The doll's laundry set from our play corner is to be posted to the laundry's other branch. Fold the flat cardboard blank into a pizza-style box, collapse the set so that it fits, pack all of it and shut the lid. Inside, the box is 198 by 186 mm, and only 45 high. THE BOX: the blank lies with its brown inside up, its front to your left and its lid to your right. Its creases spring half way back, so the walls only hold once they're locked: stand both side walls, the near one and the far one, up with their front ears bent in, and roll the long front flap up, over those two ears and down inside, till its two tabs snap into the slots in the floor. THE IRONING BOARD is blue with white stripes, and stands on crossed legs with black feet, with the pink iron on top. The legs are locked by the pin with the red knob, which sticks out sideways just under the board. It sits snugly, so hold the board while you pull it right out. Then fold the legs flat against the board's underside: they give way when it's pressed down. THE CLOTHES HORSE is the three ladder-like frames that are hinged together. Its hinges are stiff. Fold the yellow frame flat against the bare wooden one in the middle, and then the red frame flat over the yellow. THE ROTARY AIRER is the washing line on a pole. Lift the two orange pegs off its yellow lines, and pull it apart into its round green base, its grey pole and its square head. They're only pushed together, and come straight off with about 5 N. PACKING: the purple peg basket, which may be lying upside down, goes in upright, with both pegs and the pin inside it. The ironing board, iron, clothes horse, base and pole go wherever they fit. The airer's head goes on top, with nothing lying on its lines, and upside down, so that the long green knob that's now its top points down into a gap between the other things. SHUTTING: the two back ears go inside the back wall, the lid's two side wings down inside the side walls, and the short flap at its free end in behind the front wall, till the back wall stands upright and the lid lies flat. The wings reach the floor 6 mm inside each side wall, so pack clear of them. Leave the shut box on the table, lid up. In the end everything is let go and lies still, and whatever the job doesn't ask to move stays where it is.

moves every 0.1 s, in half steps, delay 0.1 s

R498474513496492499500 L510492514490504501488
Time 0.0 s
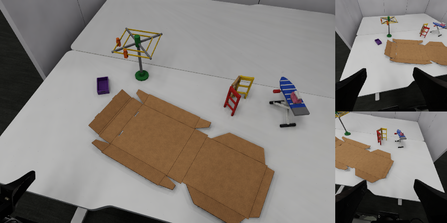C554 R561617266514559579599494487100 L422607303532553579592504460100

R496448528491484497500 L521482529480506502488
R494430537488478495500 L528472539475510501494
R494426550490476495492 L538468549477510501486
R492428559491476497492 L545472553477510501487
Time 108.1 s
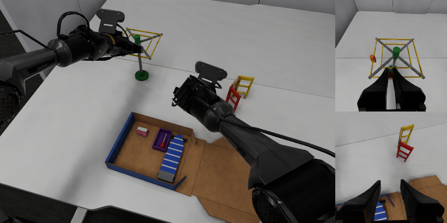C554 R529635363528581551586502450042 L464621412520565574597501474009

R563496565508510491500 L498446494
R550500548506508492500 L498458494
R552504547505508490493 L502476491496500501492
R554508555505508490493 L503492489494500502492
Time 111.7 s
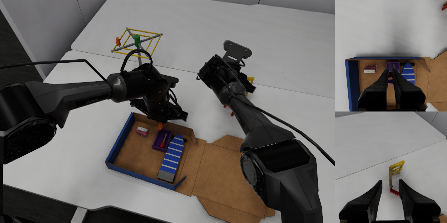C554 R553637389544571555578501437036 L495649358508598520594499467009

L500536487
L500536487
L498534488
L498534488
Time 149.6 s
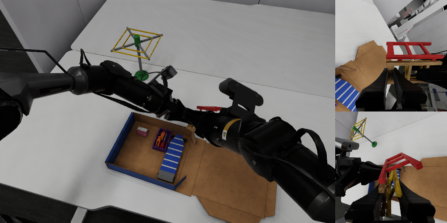C554 R520612330476575562587545478024 L515622339586544475521425438013

R497490503498498499486 L499502511
R500494500498498499494 L499504511
R501496498 L498504509
L498504509
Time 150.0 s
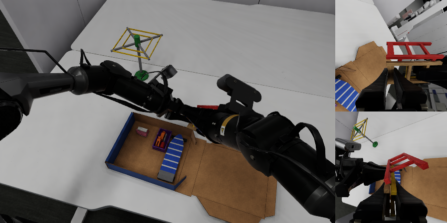C554 R519611331476575562587545479012 L515621340587544476521424438013

R501496498 L498504509
R501496498499500498504 L498504507
L500504506
R499498498500500500514 L499504504
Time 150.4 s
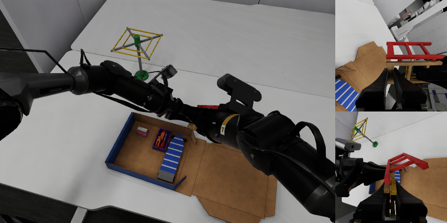C554 R520611331476575561587545479012 L515621340587544476521424438013

R499498498500500500508 L499504504
hold
L498498494
R498496501 L498498494
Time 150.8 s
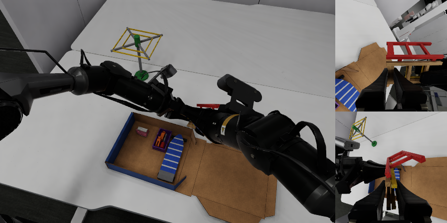C554 R520612331477576561587544478020 L515622341587545479524425438013

R498496501 L498498494
R498496501 L500498494
R498496501502500501514 L501498496
R498496501502500499514 L501498496
R501498502502500499507
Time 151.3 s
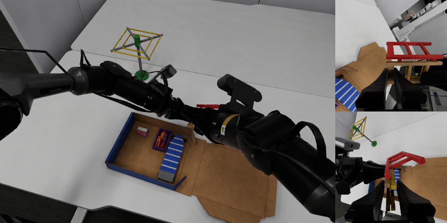C554 R520612331477576561587544478030 L515622341587545478523425439013

hold
hold
hold
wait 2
R507478481
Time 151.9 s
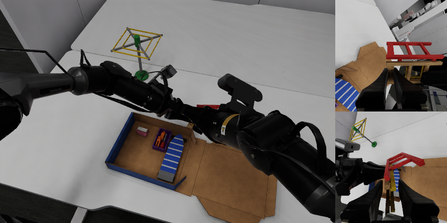C554 R520611331477576561587544478033 L515622341587544478523424439013

R513456461
R514462462
R516460456496500499508
R519456451496500499508
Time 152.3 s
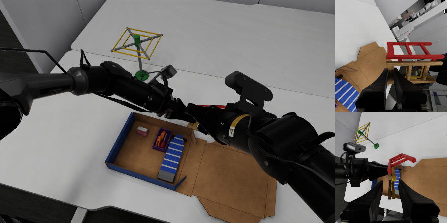C554 R522605327477574563587545479035 L515622341587544478523424439013

R515464458495498497505
R520470498
R526478532495498497500
R531480547494498500500
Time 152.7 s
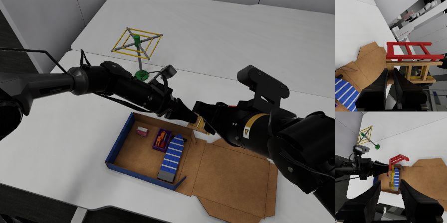C554 R525597324477573564587545480041 L515622341587544478523424439013

R523496535493500498500
R517502530491498498500
R516502526493498498500
R519500528493498498500
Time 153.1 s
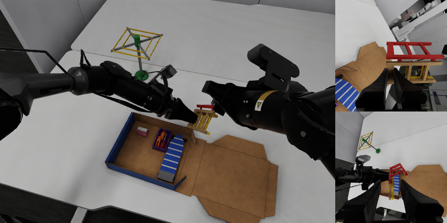C554 R529593330476573564587545480041 L515622341587544478523424439013

R513502523493500498500
R510506518493500498500
R508508514493498498500
R510508514492498500500
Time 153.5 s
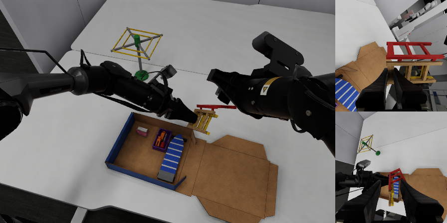C554 R531591334477573564587545480041 L515622341587544478523424439013

R508508514492498500500
R508508512494500500500
R505510511493500498500
R504512505493500498500
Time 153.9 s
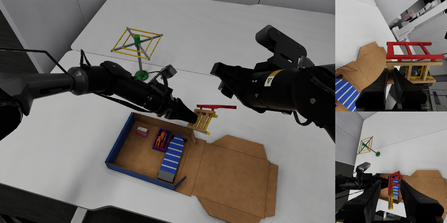C554 R532590337476573564587545480041 L515622341587544478523424439013

R503514503494498500500
R502514499494498500500
R502514499494498500500
R500514500494500500500
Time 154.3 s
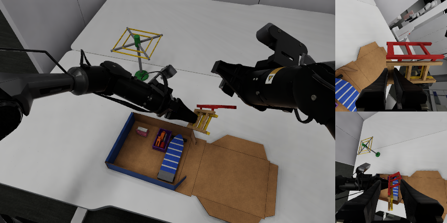C554 R532589337477574564587545480041 L515622341587544478523424439013

R500514500494500500500
R500512500494500500500
R500508500
hold
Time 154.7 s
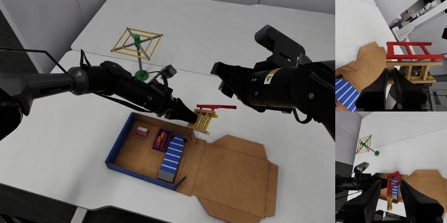C554 R532591337477575562587544479041 L515622341587544478523424439013

hold
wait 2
R492522515500498500500
R484544530500494500500 L498500501
R478558544
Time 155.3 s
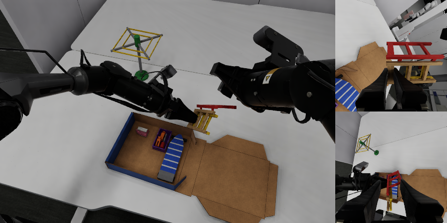C554 R532593338476576561587544479041 L515622341587544478523424439013

R478564551
R481544533502500501496
R483522511
R484518490498500501500 L500496508502498499490
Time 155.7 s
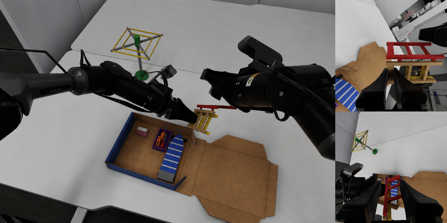C554 R529602344475576560588544480039 L515622341587544478523425439013

R485526479492498500500 L501492518501492498490
R486536469489498499510 L501488525499490498490
R489540462487498500510 L503486530499488498490
R491538457491500498510 L502488527501488498490
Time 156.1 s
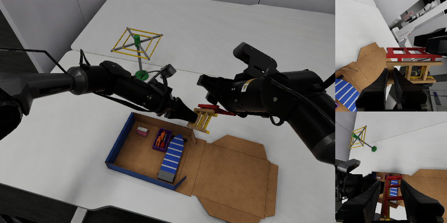C554 R528606342475579557588543480044 L515622341587544479523424439013

R493530456496500499506 L503488524502490499490
R492524459 L501492518502492499490
R492524461 L501492516500492500490
R495520470 L501492516500492500490
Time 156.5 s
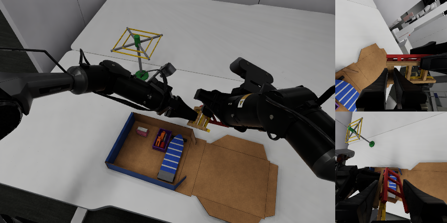C554 R526610337475580555588543479052 L515621342588544479523425439012

R494516475502502499500 L500494515500494500490
R493514477 L499496511
R492510479504502499493 L500496506502498499490
R490506480506502498493 L499500502501500502490
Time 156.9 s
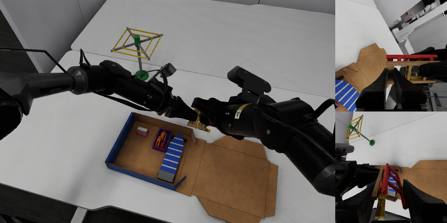C554 R525612334475579556588543479053 L515621342588544479523424439012

R486504481506502500487 L498500501
R487502483506500500490 L499502496501502502490
R485500486504500501485 L499504496
R486498488504500501489 L499504496
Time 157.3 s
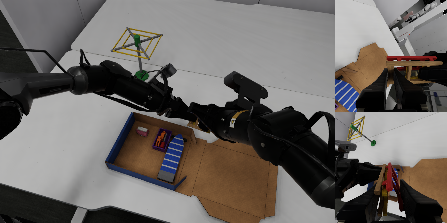C554 R523612332475577559587544479037 L515621341587544478523424439012

R490500488504500499494 L497504497
R492502488502500499484 L498504499
R491500490502500499484
R495500491502500499491
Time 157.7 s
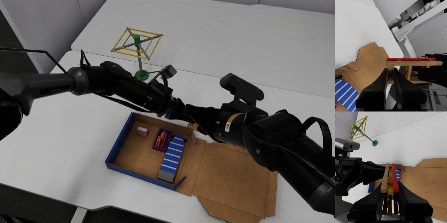C554 R521612331475576560587545480021 L515622340587544478522424438012

R500502492500500500493
R500502492500500500494
R500502492500500500494
R499502490500500500504
R500502492500500500490
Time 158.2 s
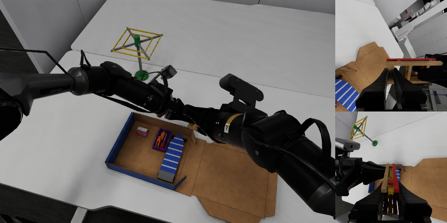C554 R521612331475576560587545480020 L515622340587544477522425438012

R500500494501500498504 L499500504
L500500506
L498500507
L498500507
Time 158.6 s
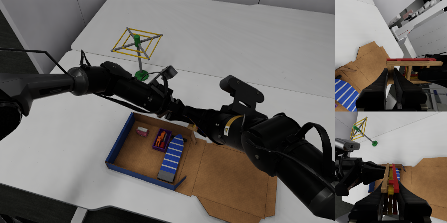C554 R521612330475575561587545479020 L515622340587544477522425438012

L498500507
L500502506
L500502506
R500502500500498500514 L500502506
R500502500500498500513 L499500504
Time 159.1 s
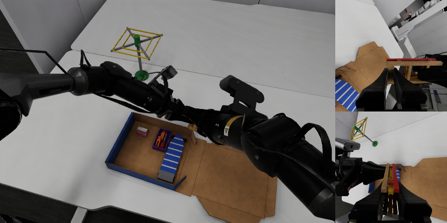C554 R521612330475575561587545480022 L515622340587544477522425438012

R500502500498500501508
R499496504 L505498488501508498490
R499496504 L505498488501508498490
R499496504 L505498488501508498490
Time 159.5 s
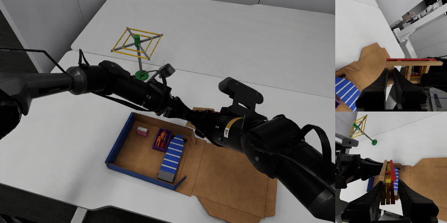C554 R521612329476576560588543481032 L515622342587545480525424439012

R506474486501502502509 L505498488501506498490
R513452467501500502509 L503498491
R519434453502500501505 L500500494
R514448464 L501500496
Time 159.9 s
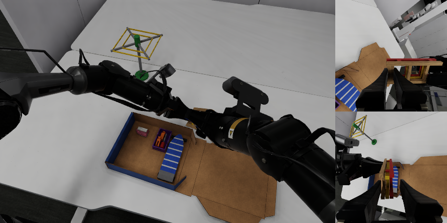C554 R522609326476577559588544480040 L515622341587544479523425438012

R512468476 L487512500509512510490
R510482484501498498500 L473522506518520520490
R512492490501496496500 L461530510524526526490
R511500495502494493500 L453536512526526530490
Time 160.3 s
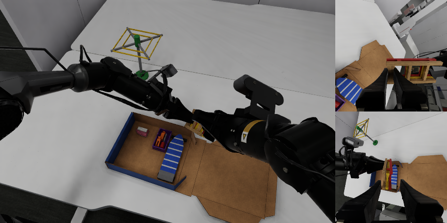C554 R524603322476576560588543480041 L513623341583550475521430432012

R520526504502488485500 L452536514523526529490
R533552513501484477500 L454536514523524529490
R531552514502484479500 L464528511517518522490
R531560520504482478500 L466526512516516520490
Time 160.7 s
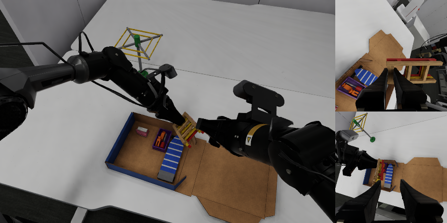C554 R527606321478578558592537486041 L508627342572563471519442421012

R534566523505480475500 L464526513519518521490
R532564522503482476500 L467524514518516520490
R532568524503480476500 L465526515518516520490
R535570525505480474500 L465526515521518521490
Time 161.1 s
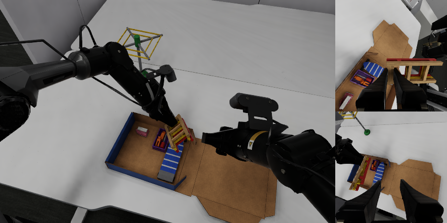C554 R533618323482581556597523497041 L502631344560574470515453413012

R534564523505482475500 L467524514518516520490
R534566523505480475500 L467524514519518521490
R538570524504478472500 L464526513521520521490
R536566523505480474500 L470524511520518519490
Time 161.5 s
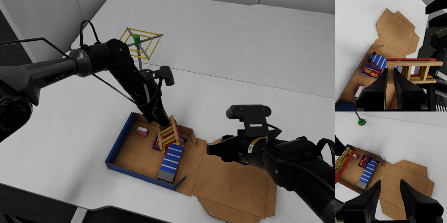C554 R538628325487583555599510509041 L497634346549582472510463408012

R524542516505488482500 L466526510521522521490
R514518512504494493500 L462528513524526524490
R507506508 L458532515527528527490
R504504507 L456534515529530529490
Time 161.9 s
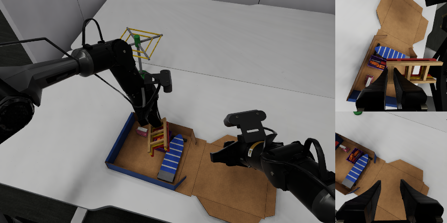C554 R542635327491583554599501516041 L491638347536590476501474403012

R502504508 L455534518529530529490
R502504508 L455534518531530528490
R502504506 L454534520531528528490
L454534520531528528490
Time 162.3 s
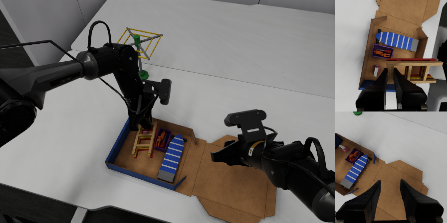C554 R542635328491583555599500516041 L484643348517597484487486402012

L457540523533530526490
L457548523535530525490
L472554519526522517490
L486554515517512509490
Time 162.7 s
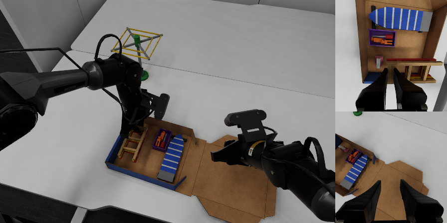C554 R542635328491583555599500516041 L478650350502600495474496404012

L498548513511506503490
L498546509509504502490
L500534506506504500490
L500528506
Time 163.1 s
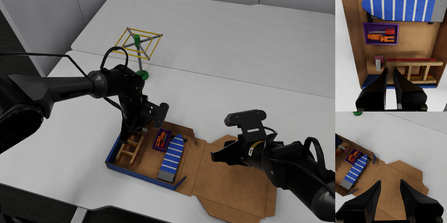C554 R542635328491583555599501516041 L476658351498600501469500405012

L500526506
L499526504
L499526504
L499526504
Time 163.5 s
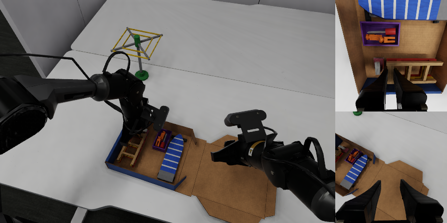C554 R542635328491583555599501516041 L476661351498600501468501405012

L499526504
L499520504
L499514502
L497510503
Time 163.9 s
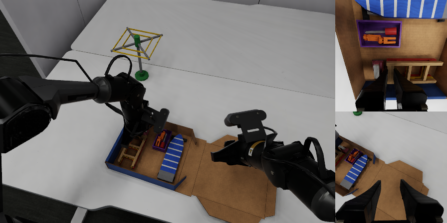C554 R542635328491583555599501516041 L476663351498600501468501405013

L497508503
L499506504
L499506504
L499506502
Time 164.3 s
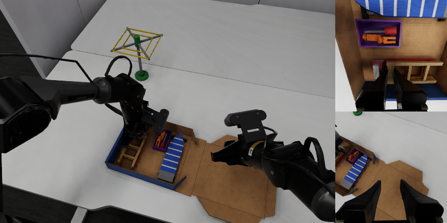C554 R542635328491583555599501516041 L476664351498600502468501405013

L499504502
hold
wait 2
L500500500500500500514
L500500500500500500510
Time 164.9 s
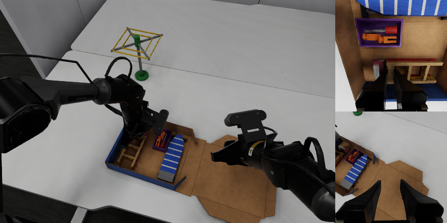C554 R542635328491583555599501516041 L476664352498600503467502406014

L500500500500500500506
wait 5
L499468498
L499438498
L500396500
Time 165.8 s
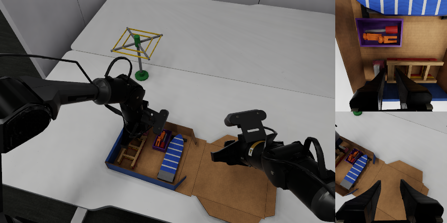C554 R542635328491583555599501516041 L476663352498600503467502406022

L501368504503498497500
L500392513508490493500
L497428520514484490500
L496464535518476484500
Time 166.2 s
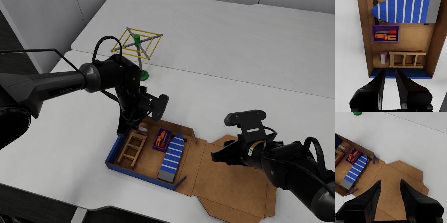C554 R542635328491583555599501516041 L476648352499600505468504405022

L493482546523470479500
L492494557527466473500
L492496563529464471500
L494496564531464470500
